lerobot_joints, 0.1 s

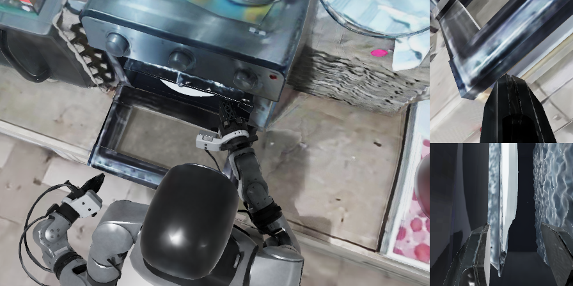R joints -25 -8 39 -11 -74 13 18, 331 62 110, 80 59 -9, 9 2 100, 43. L joints 36 12 52 13 -8 -60 -62, 81 294 13, 91 -21 -35, -39 -73 -57, 0. Camera -3 -33 950, 27 9 -96, 32 -95 0
{"right_j1.pos": -25.4, "right_j2.pos": -7.9, "right_j3.pos": 39.1, "right_j4.pos": -11.4, "right_j5.pos": -73.9, "right_j6.pos": 13.2, "right_j7.pos": 18.2, "right_grip.pos": 54, "left_j1.pos": 36.0, "left_j2.pos": 11.6, "left_j3.pos": 51.8, "left_j4.pos": 12.8, "left_j5.pos": -8.0, "left_j6.pos": -59.7, "left_j7.pos": -61.6, "left_grip.pos": 0}

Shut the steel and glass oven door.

{"right_j1.pos": -18.4, "right_j2.pos": -15.1, "right_j3.pos": 38.8, "right_j4.pos": -21.7, "right_j5.pos": -72.7, "right_j6.pos": 11.0, "right_j7.pos": 19.1, "right_grip.pos": 55, "left_j1.pos": 30.6, "left_j2.pos": 12.6, "left_j3.pos": 50.8, "left_j4.pos": 26.5, "left_j5.pos": -9.3, "left_j6.pos": -72.8, "left_j7.pos": -63.8, "left_grip.pos": 0}
